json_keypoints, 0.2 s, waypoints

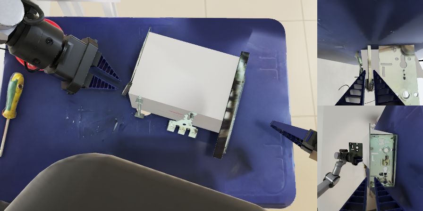R 355 -197 114, 27 93 -25, 3 -26 -96, 17. L 346 154 69, -1 -74 -67, 100 -1 -1, 18. Camera 137 -16 906, 22 7 -97, 31 -95 0
{"right": {"points": [323.0, -309.0, 143.8, 354.2, -192.2, 131.9, 355.4, -202.0, 96.4]}, "left": {"points": [347.0, 242.4, 149.7, 364.7, 153.4, 69.0, 326.5, 153.6, 69.3]}}

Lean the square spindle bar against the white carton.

{"right": {"points": [323.1, -309.1, 144.0, 354.2, -192.3, 132.2, 355.4, -202.3, 96.0]}, "left": {"points": [346.2, 253.3, 168.3, 364.3, 164.1, 87.6, 325.5, 164.4, 88.0]}}
